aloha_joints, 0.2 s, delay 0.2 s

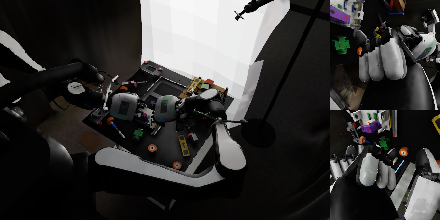R joints -13 -52 65 -113 70 -1, 343 -138 104, -24 -5 -97, 21 -98 0, 42, tips 36 104 71, 37 38 77, 23 74 6, 39 72 -7, 54 70 -19. L joints 28 -53 20 105 20 18, 320 32 120, 19 6 -98, 27 -96 0, 52, tips 34 -111 76, 35 -35 80, 19 -74 13, 34 -73 -1, 49 -73 -14. Camera -164 -429 899, 55 34 -77, 53 -85 0
[0.482, -0.932, 0.343, 1.841, 0.351, 0.323, 0.54, 0.034, -0.111, 0.076, 0.035, -0.035, 0.080, 0.019, -0.074, 0.013, 0.034, -0.073, -0.001, 0.049, -0.073, -0.014, -0.227, -0.907, 1.129, -1.964, 1.213, -0.019, 0.44, 0.036, 0.104, 0.071, 0.037, 0.038, 0.077, 0.023, 0.074, 0.006, 0.039, 0.072, -0.007, 0.054, 0.070, -0.019]

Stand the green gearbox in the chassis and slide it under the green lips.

[0.858, -1.255, 0.331, 2.354, 0.845, 0.332, 0.51, 0.034, -0.112, 0.076, 0.035, -0.035, 0.080, 0.019, -0.074, 0.013, 0.034, -0.073, -0.001, 0.048, -0.073, -0.014, -0.227, -0.907, 1.129, -1.964, 1.213, -0.019, 0.51, 0.036, 0.104, 0.071, 0.037, 0.038, 0.077, 0.023, 0.074, 0.006, 0.039, 0.072, -0.007, 0.054, 0.070, -0.019]
